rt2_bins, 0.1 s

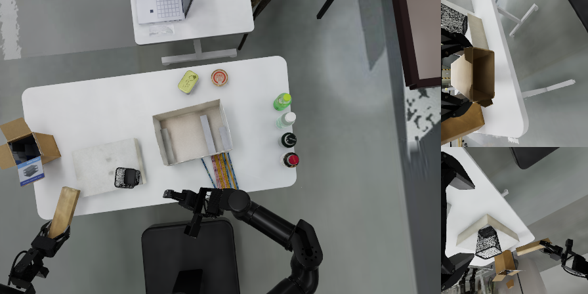R 360 -45 186, 8 80 -60, 48 50 72, 103. L 297 427 112, 63 -25 -74, 37 93 -1, 66. Camera 470 -233 1366, 6 -2 -100, -11 -99 1

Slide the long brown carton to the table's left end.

0 129 131 130 128 119 134 5 134 137 124 128 129 139 172
